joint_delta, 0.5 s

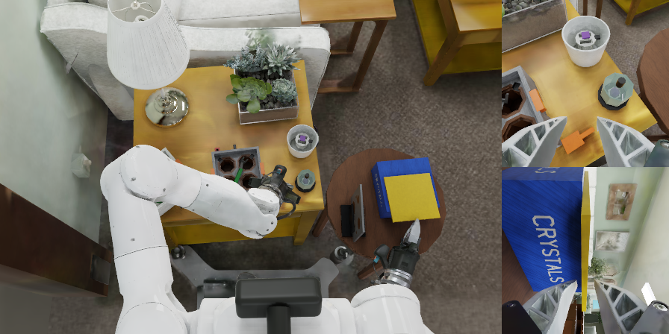R joints 69 55 -125 -64 -19 21 -70, 291 -457 82, 89 -45 0, 1 0 100, 25. L joints -5 -77 45 -109 -132 -13 46, 417 -58 145, 53 -25 -81, -42 -91 0, 30. Camera -11 26 1423, 35 0 -94, -4 -100 -1

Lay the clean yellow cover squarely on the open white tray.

R523512508509487506523499 L500500500500500500500501
